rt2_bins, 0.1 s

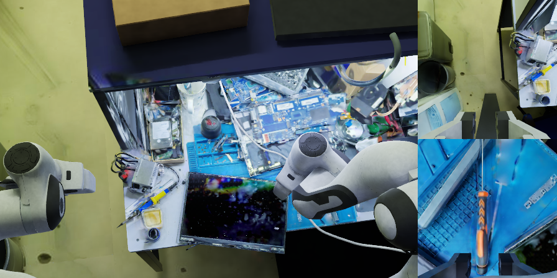R 405 -246 48, -1 -2 -100, -72 70 -1, 25. L 335 394 303, 0 3 -100, 0 -100 -3, 19. Camera 10 44 1548, 33 -2 -94, -7 -100 0

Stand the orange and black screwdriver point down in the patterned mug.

0 128 128 128 128 128 128 174 128 128 128 128 128 128 189
